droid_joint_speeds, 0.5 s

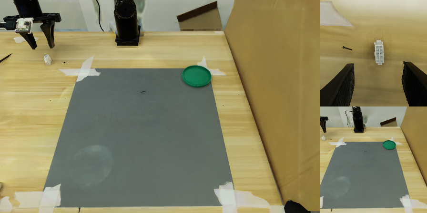R joints -77 91 -47 21 51 -97, 116 -239 63, 25 4 -97, 12 -99 -1, 44. Camera 640 117 458, -60 0 -80, -2 100 1

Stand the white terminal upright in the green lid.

[0.03, 0.14, 0.07, 0.06, -0.17, -0.13, 0.55]
